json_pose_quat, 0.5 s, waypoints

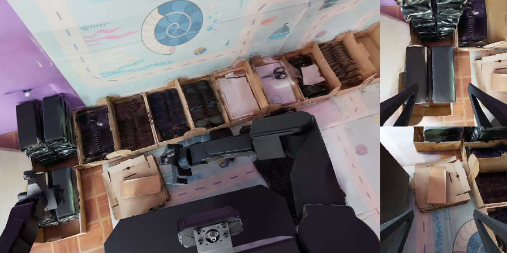R 332 62 185, 5 71 -70, 100 -6 1, 99. L 340 469 221, 50 0 -86, 0 -100 0, 82. Camera 96 30 1182, 35 -9 -93, -24 -97 0
{"right": {"position": [0.332, 0.062, 0.185], "rotation": [0.260, -0.672, -0.633, -0.283], "gripper": 0.099}, "left": {"position": [0.340, 0.469, 0.221], "rotation": [0.002, -0.965, 0.003, -0.261], "gripper": 0.082}}

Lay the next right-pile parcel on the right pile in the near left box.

{"right": {"gripper": 0.100}, "left": {"position": [0.341, 0.468, 0.222], "rotation": [0.000, -0.965, 0.003, -0.262]}}
